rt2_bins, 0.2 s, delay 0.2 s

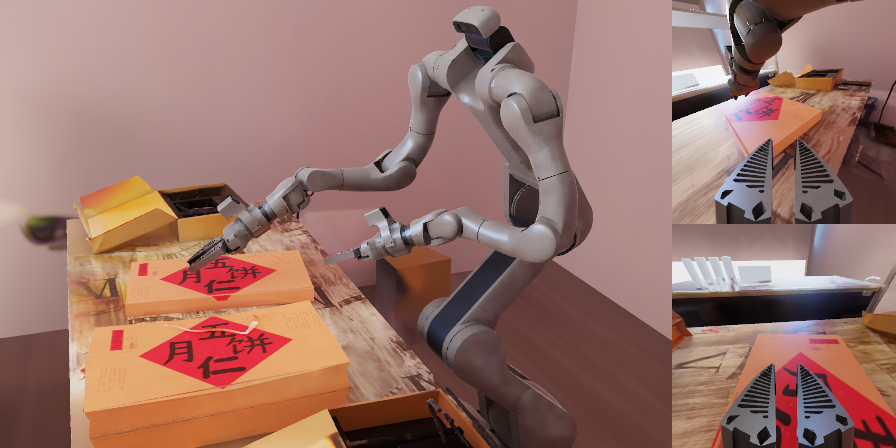R 679 -320 97, 83 -12 -55, -14 -99 0, 39. L 306 -213 101, 63 -65 -43, -76 -64 -14, 39. Base. Camera 982 1627 919, -33 -88 -34, -94 35 0

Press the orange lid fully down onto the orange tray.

0 116 131 152 127 128 129 170 128 128 128 128 128 128 170 128 128 128
